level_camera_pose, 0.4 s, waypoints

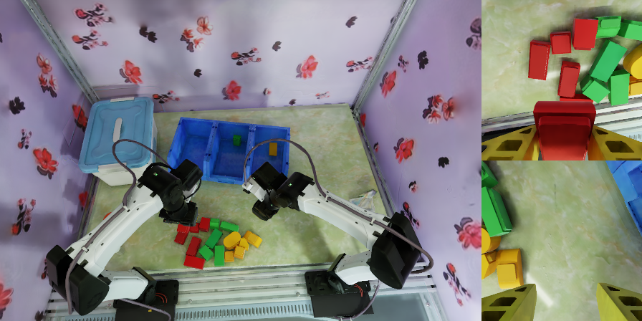R 62 823 338, -25 94 22, 59 -3 81, 42. L -184 779 271, 2 100 -1, 99 -2 -16, 31. Camera 953, -1 85 53, 100 2 0
R515706335475594522559497581042 L454695318502600499599498484031

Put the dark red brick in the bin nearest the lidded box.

R516720309472594517553500585045 L452693364505596527598501479000
